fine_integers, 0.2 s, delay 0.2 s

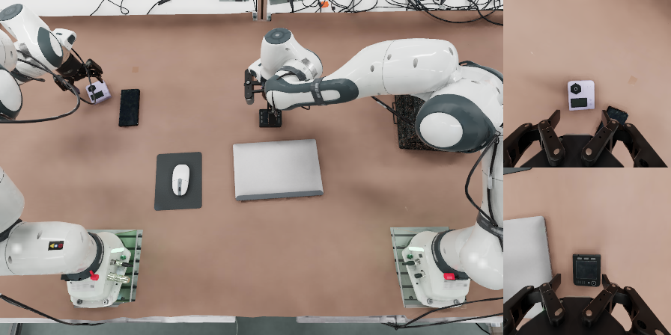R 490 -30 48, -12 0 -99, 99 -3 -12, 88. L 600 637 73, 3 -8 -100, 43 -90 9, 88. Camera -48 35 1022, 32 1 -95, -1 -100 -1
49050,-2965,4753,-21866,-21310,1240,8800,59966,63742,7274,29790,6749,93,8800

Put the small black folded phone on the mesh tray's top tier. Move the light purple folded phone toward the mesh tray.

49490,-2732,4688,-21805,-21586,1145,8800,61972,64677,5172,29499,7242,363,8800
